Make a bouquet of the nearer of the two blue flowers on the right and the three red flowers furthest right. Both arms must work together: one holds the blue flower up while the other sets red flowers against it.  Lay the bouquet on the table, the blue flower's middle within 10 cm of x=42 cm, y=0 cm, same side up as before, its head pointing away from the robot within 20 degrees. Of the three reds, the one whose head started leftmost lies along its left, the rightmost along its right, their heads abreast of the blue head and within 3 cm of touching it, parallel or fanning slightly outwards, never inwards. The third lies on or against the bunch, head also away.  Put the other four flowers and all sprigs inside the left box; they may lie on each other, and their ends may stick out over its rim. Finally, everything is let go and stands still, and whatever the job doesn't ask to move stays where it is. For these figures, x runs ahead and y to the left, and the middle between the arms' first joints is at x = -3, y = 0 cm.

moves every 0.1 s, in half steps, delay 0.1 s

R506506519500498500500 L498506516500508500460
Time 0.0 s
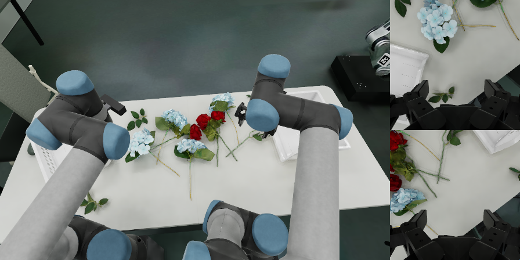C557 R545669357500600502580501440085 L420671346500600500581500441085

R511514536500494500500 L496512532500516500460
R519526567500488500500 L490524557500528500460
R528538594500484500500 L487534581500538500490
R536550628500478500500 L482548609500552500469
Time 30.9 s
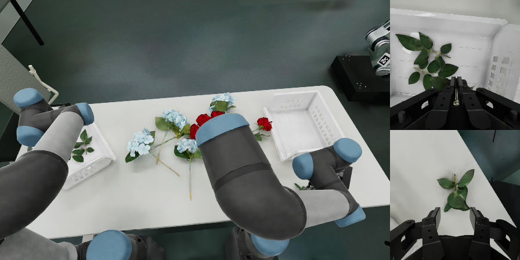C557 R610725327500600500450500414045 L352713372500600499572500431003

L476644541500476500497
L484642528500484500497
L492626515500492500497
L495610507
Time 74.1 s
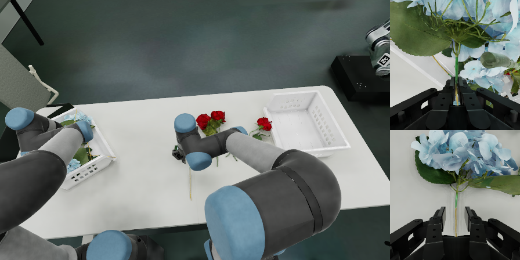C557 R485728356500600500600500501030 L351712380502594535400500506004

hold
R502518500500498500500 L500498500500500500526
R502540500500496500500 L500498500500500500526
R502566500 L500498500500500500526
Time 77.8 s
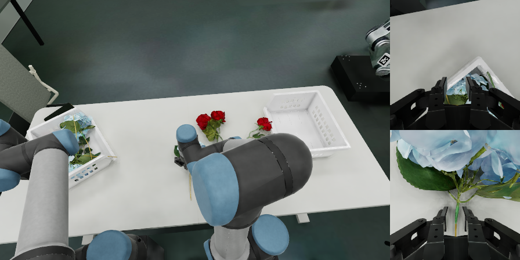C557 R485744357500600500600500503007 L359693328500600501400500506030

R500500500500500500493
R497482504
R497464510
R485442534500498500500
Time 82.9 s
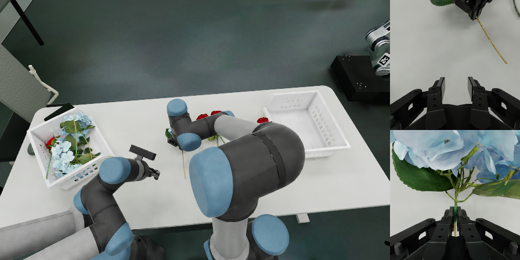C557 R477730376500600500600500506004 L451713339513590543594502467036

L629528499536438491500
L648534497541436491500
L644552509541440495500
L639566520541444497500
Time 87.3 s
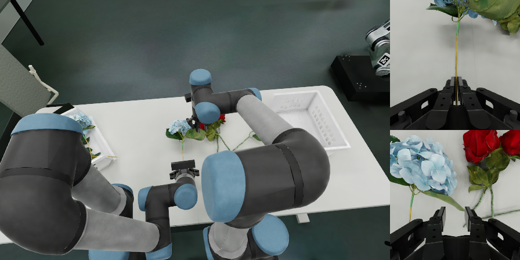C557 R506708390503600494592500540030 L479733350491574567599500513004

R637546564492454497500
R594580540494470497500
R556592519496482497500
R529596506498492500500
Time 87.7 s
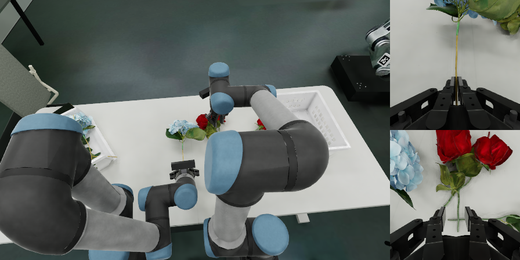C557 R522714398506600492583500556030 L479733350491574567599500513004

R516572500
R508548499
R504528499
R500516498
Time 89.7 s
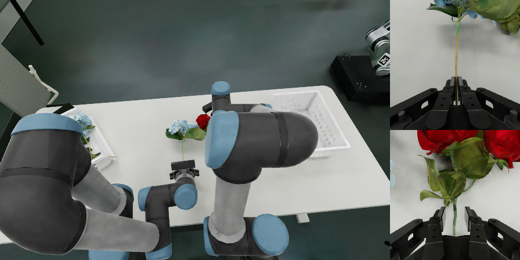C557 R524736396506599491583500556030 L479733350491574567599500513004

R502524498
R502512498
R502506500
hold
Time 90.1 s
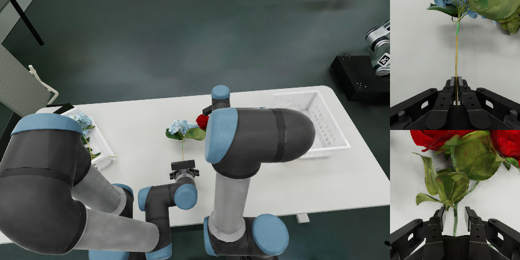C557 R524739395506599491583500556030 L479733350491574567599500513004

hold
hold
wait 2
R500498500500500500470
R500498500500500500470
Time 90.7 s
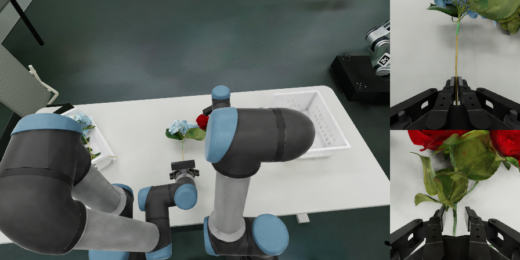C557 R524739395506599491583500556030 L479733350491574567599500513004

R500498500500500500470
hold
R500498500500500500478
R500496500500500500493
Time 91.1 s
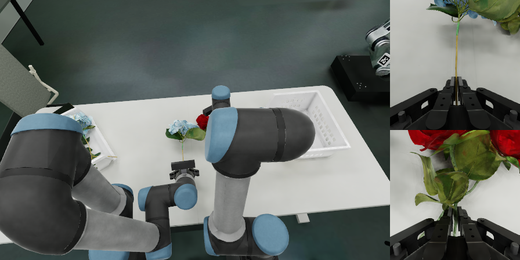C557 R524739395506599491583500556006 L479733350491574567599500513004

R500496500500500500494
R500496500500500500494
R500496502502500500494
hold
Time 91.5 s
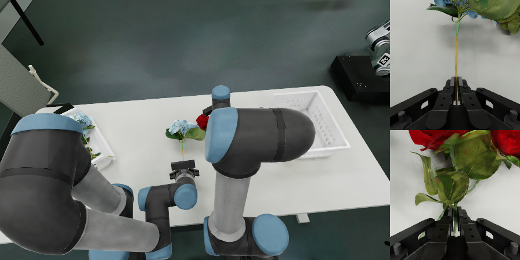C557 R524739395506599491583501556006 L479733350491574567599500513004

hold
hold
hold
hold
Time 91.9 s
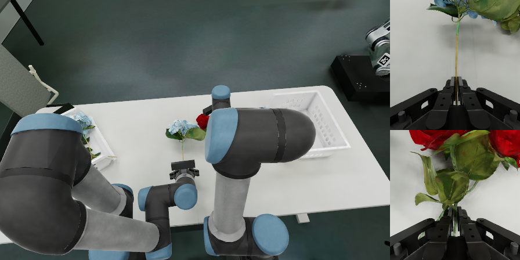C557 R524738396505600492583500556006 L479733350491574567599500513004

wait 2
R500482498 L508500501500494500496
R500464498 L514500500500488500496
R494430499498502500494 L522500501500482500496
R490400501498504500494 L526500501500480500496
R460376501500514500494 L524500501500484498496
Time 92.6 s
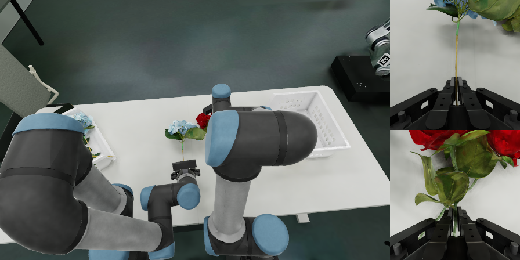C557 R524733395505599491583500555006 L481733350487573567598501518004

R429360501500524500494 L518500500500488498496
R387360501500538498494 L512500500500494498496
R355366499500548498494 L506500499
R329378498500554500494 L504500499
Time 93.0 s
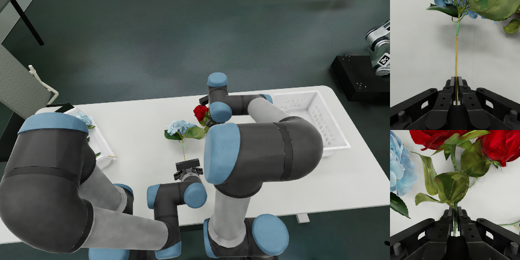C557 R515718395505599491589500546006 L482733350485573566597500522004

R313386498500556500494
R301404494500552500494
R293418491500548500494
R288450482500536500494
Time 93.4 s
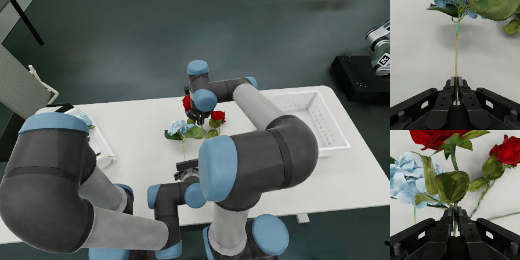C557 R493705395503599490597500524006 L483733350485573566597500522004

R285478478500526500494
R306526454500514500494
R327568435498508500494
R378610411
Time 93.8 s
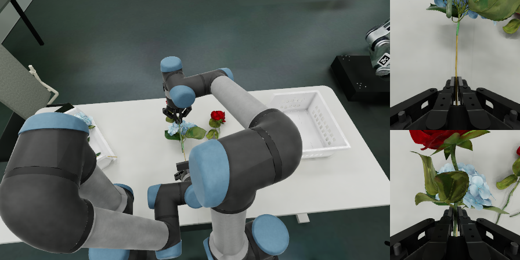C557 R469703392501600490599500514006 L483733350485573566597500522004

R423640393
R464654388
R492656388
R516640407
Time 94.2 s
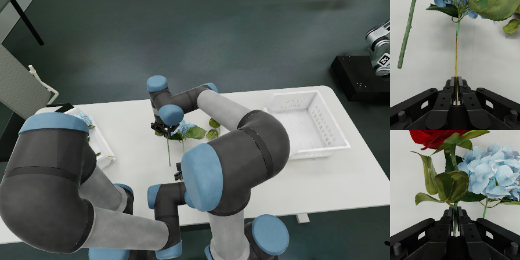C557 R460719380501599490599500513006 L483733350485573566597500522004

R532624426
R539600451
R540580469
R533554482
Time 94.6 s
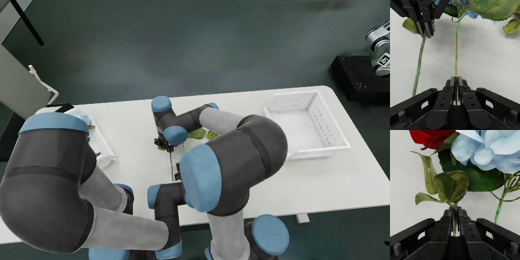C557 R464733372501599490599500513006 L483733350485573566597500522004

R521536491
R513522496
R506514497
R504510499
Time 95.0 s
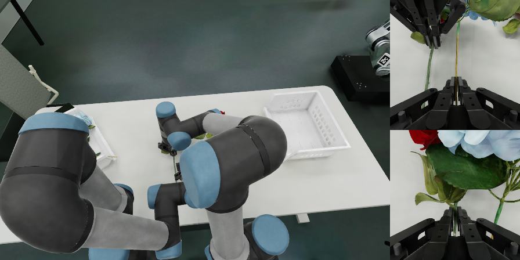C557 R466736371501599490599500513006 L483733350485573566597500522004

R504508499
R502506498
R502504498
hold
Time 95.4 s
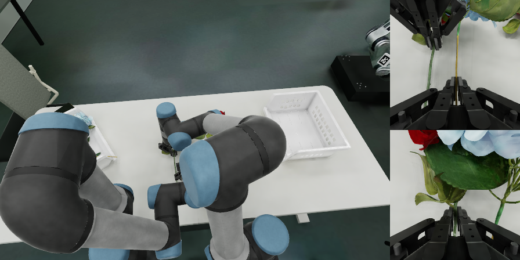C557 R466737371501599489599500513006 L483733350485573566597500522004

hold
hold
hold
R500498500500500500516
R500498500500500500516
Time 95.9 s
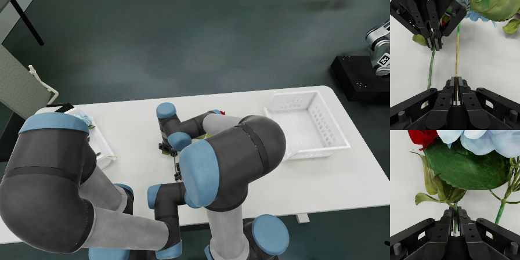C557 R466737371501599489599500513006 L483733350485573566597500522004

R500498500502500500516
R500498500502500500516
R500478502502500500512
R502458502
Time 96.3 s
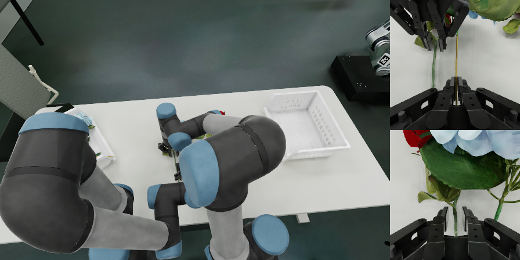C557 R467737371502599489599500513022 L483733350485573566597500522004

R513426506500504500500
R525400511500508500500
R560380522500518500500
R589370532502526500500
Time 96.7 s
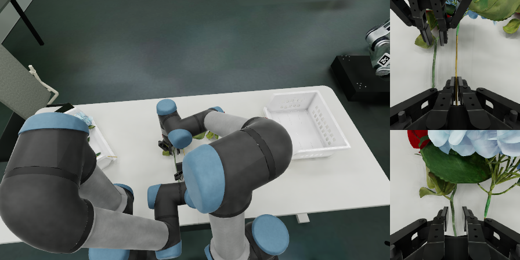C557 R469729371502599489599499511022 L483733350485573566597500522004

R628380543502536500500 L494500501500504500496
R657392551502544500500 L486500500500508500496
R678416556502550500500 L480500499500512500496
R694438558502556500500 L476500499500514500496
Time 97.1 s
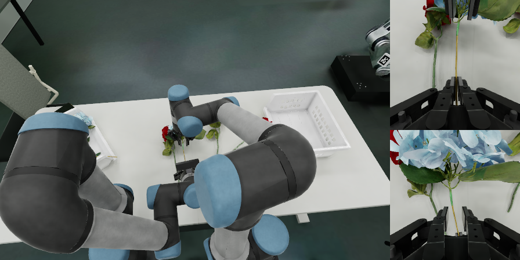C557 R485716376500599489600499496022 L482733350486573566598500521004

R702456559502558500500 L474500499500516500496
R708470560502558500500 L472500498500516500496
R710478560500560502500 L478500499500512500496
R712482560500560502500 L486498498500508500496
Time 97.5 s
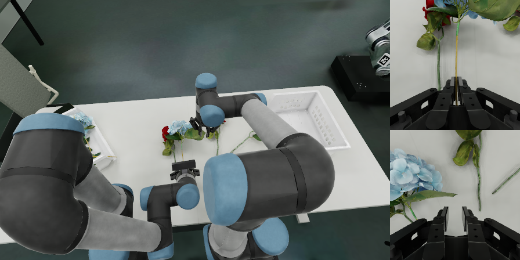C557 R509711384498599490596499472022 L478733350490573567599500514004

R712484560500560502500 L492498499
R712486560500560500500
R712486562502560500500
R711490564502560500500
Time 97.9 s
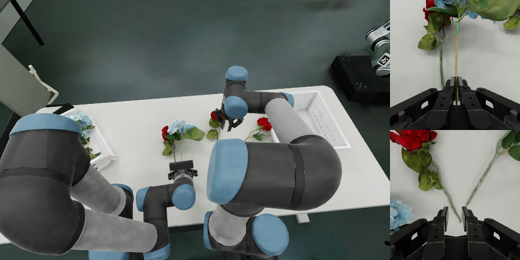C557 R534709391495599490586499449022 L477733350491573567599501513004

R690516557502554500500
R669540550502548500500
R618574536500534500500
R574600522500522500500
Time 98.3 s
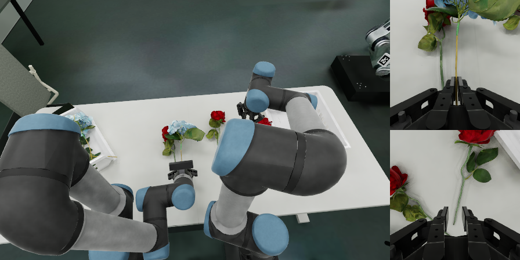C557 R556712397493599492573500432022 L477733350491573567599500512004

R537602511500512500500
R514598502
R504572499
R500546500
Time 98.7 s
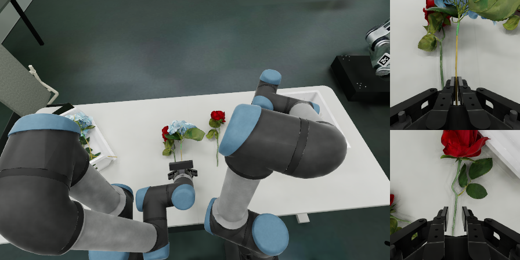C557 R561723398493599492569499428022 L477733350491573567599500512004

R500526500
R500514500
R500508502
R500504502
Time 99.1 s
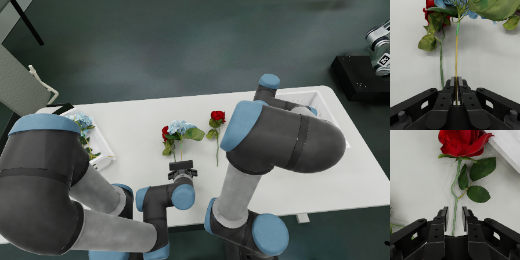C557 R561726398493599492569499428022 L477733350491573567599500512004

hold
hold
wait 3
R497518494500500500510
R494536485500500500510
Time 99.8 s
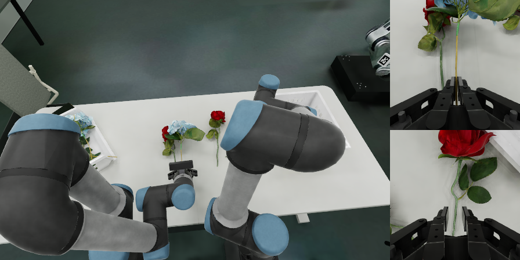C557 R561727398493599492569500428022 L477733350491573567599500513004

R490564483500500500510
R488588482500500500510
R490592485500500500505
R489590489
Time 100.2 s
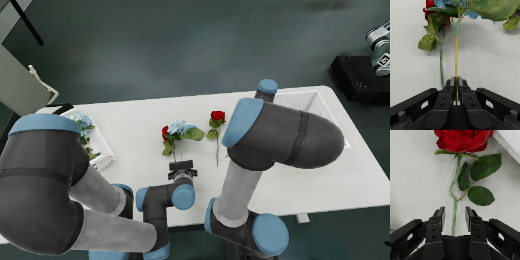C557 R560735396493599493569500428031 L477733350491573567599500513004

R491566491
R493544493
R495524495
R496512497
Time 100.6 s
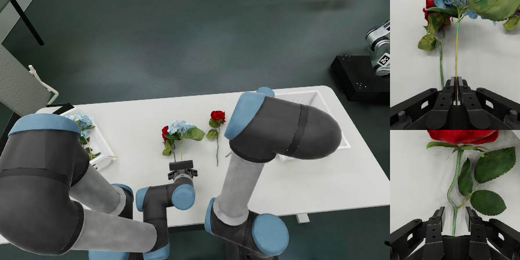C557 R560742396493599493569500428031 L477733350491573567599500513004

R496506497
R496502497
hold
hold
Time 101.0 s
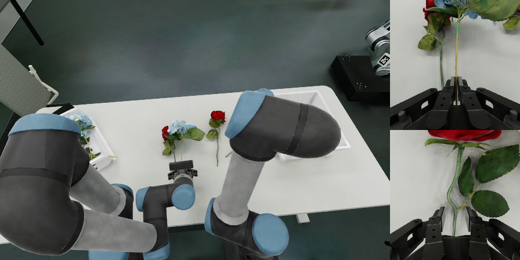C557 R559743395493599492569500428031 L477733350491573567599500513004

hold
hold
hold
R502498500500500500469
R502498500500500500469
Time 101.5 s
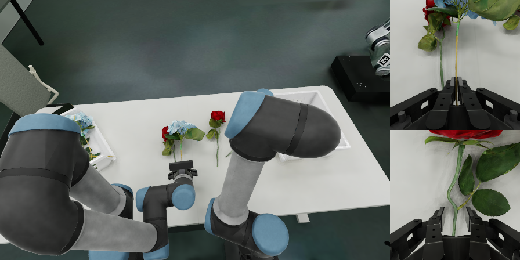C557 R559743395493599492569500428031 L477733350491573567599500513004

R502496502502500500469
R502496502
R502496502502500500476
R502498502500500500491
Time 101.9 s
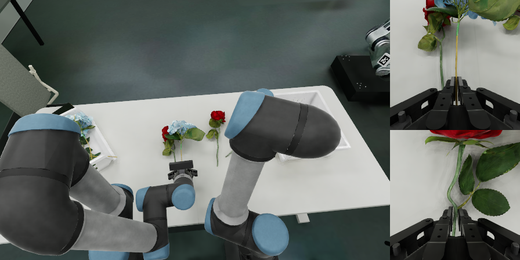C557 R559743395492599493569500428006 L477733350491573567599500513004

R502500500500500500494
R502500500500500500494
R502500500500500500494
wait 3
R485498490 L506500501
R471498478 L514500500
R462474469 L520500501
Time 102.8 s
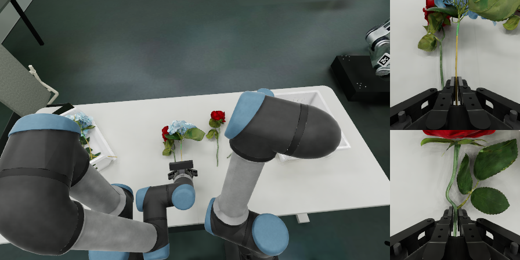C557 R559743395492599493569500428006 L478733350491573567599500513004

R454450464 L524500501
R429438458500484500494 L520500501
R405434453500470500494 L514500500
R370452443500452500494 L508500501
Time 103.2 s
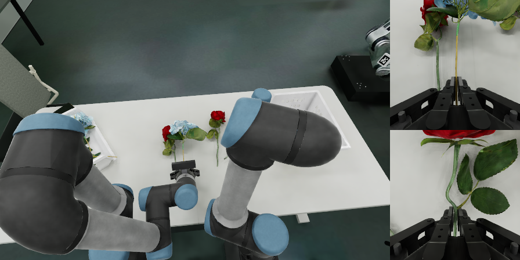C557 R553737391493599493571500430006 L480733350491573567599500512004

R343472433500440500494 L504500501
R326490427500430500494
R315502421498424500494
R313508419498424500494
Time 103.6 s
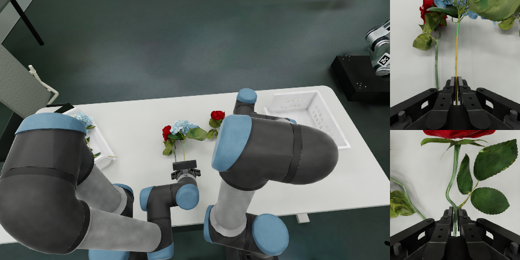C557 R534733383495599491586500450006 L481733350491573567599500512004

R313510419498422500494
R324512425500428500494
R338514430500434500494
R364526446500448500494
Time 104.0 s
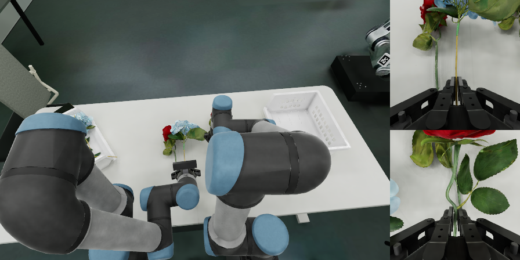C557 R512734375498599490598500479006 L481733350491573567599500512004

R387538457500462500494
R413544470500476500494
R432548481500486500494
R453538488498492500494
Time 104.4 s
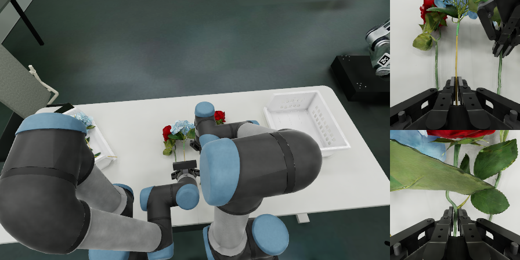C557 R499738371499600490600500493006 L481733350491573567599500512004

R471528490
R483518494
R491510495
R494506497
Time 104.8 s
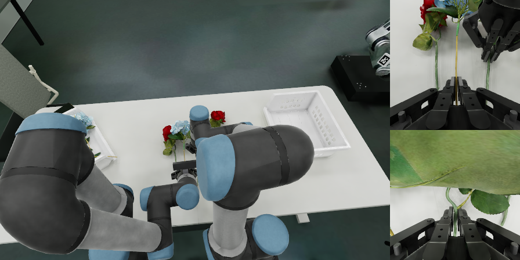C557 R496741370499599490600500495006 L481733350491573567599500512004

R496504497
R496502499
hold
hold
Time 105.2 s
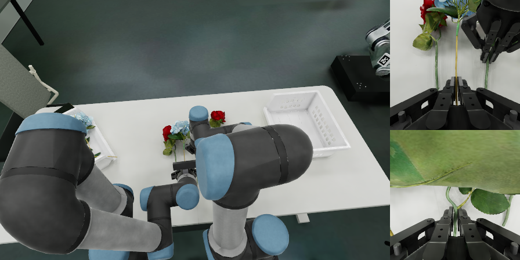C557 R496742370499599489600500495006 L481733350491573567599500512004

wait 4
R500500498500500500516
R500500498500500500516
R500500500500500498516
R500498500500500498516
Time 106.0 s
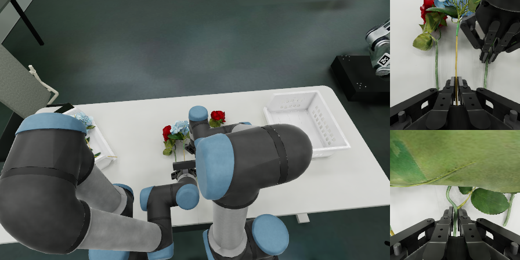C557 R496742369499599489600500495009 L481733350491573567599500513004

R502480500500500500512
R502462500
R505428505
R509398509
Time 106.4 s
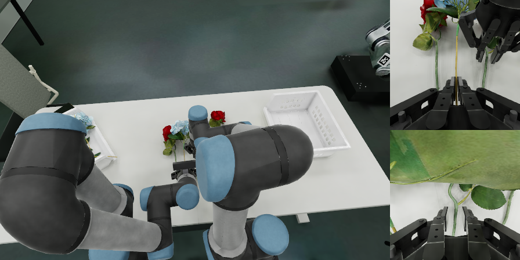C557 R496739369500599489600500496022 L481733350491573567599500513004

R521366523502502500500
R532342536
R558344566502506500500
R583354592502508500500
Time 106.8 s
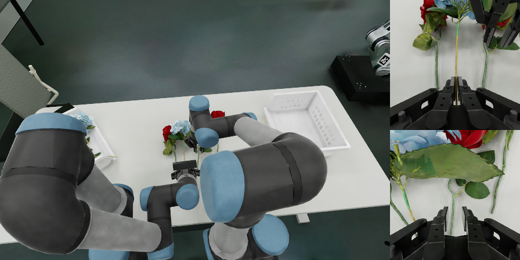C557 R498723372499599489600500495022 L481733350491573567599500513004

R607392619502510500500
R627428638502512500500
R627478636500512500500
R620520629500510498500
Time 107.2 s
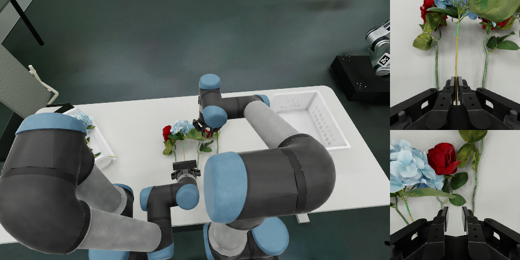C557 R510711386499599490600500491022 L481733350491573567599500513004

R591564591500508498500
R561596556
R537600529
R519598509
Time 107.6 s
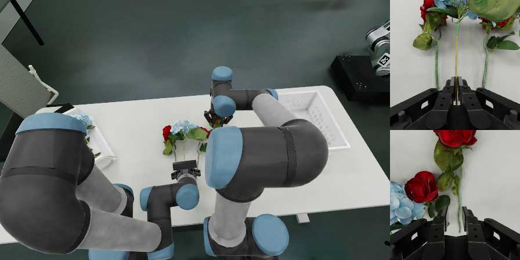C557 R520719397499599490599500488022 L481733350491573567599500513004

R510572501
R506548497
R506528497
R506516499
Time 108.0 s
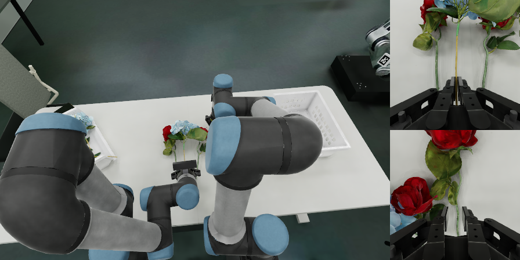C557 R520726397499600490599500488022 L481733350491573567599500513004

R506510499
R506508499
R504506499
R504504499
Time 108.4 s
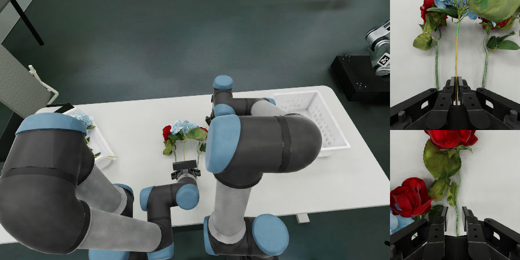C557 R521728397499599490599500488022 L481733350491573567599500513004

hold
hold
hold
hold
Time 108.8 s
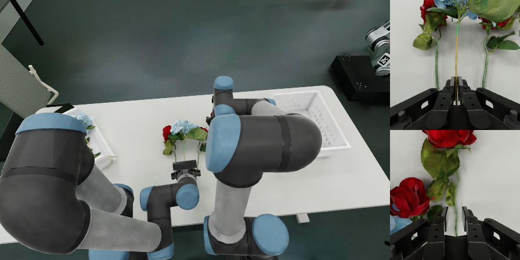C557 R521728397499599490599499487022 L481733350491573567599500513004

hold
R499518496500502500510
R497536490500504500510
R498564488500504502510
R498586486500502502510
R498590488500502502505
